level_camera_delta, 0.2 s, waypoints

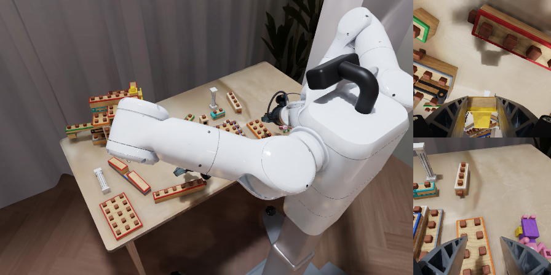R 265 841 954, -23 64 73, 95 0 30, 37. L -68 852 711, -21 83 51, -73 21 -65, 31. Camera 957, 0 71 70, 100 0 0

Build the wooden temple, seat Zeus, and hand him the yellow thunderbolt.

R530501513501502500499 L510501484508509512469
